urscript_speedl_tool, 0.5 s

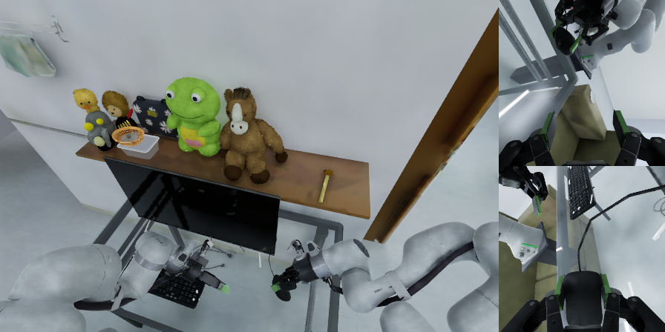R 68 986 348, -81 57 -11, 31 60 74, 52. L -107 915 305, 86 35 -37, 20 -90 -39, 80. Camera 1141, -2 71 70, 100 3 0

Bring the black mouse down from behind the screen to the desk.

speedl(in_tool([0.001, 0.001, 0.021, 0.24, 0.31, 0.25]), a=5) # right
rq_move(221) # right
speedl(in_tool([0.010, -0.042, 0.097, -0.29, 0.27, 0.14]), a=5) # left
rq_move(23) # left
